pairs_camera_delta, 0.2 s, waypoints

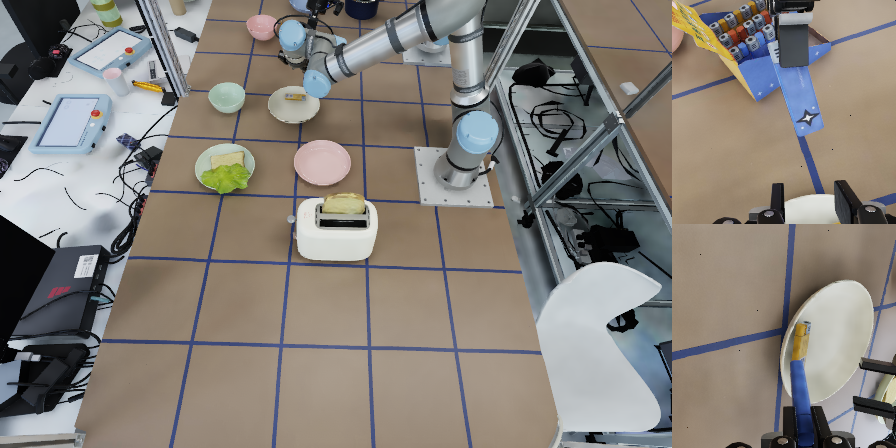R -111 -681 1340, -31 88 35, 10 40 -91, 12. L -136 -577 1306, -3 -13 99, 95 31 7, 36. Camera 999, 5 -49 -87

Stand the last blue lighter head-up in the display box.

R: position x=+17 y=-28 z=+15 rotation rx=+9.4 ry=-3.2 rz=-1.1 grip=-12 | L: position x=-15 y=+17 z=-6 rotation rx=-9.7 ry=-1.4 rz=+18.6 grip=+1
